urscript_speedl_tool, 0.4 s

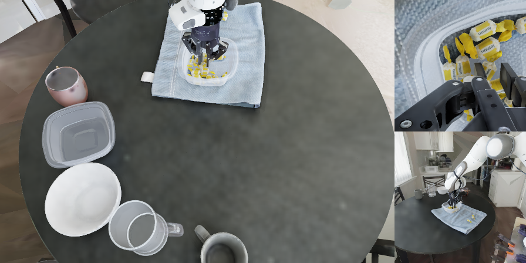R 20 621 552, -1 100 0, 94 1 -35, 22. Camera 655, 0 89 45, 100 0 0

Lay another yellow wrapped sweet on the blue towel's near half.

speedl(in_tool([0.000, 0.000, 0.002, 0.00, 0.00, 0.00]), a=5)
rq_move(192)
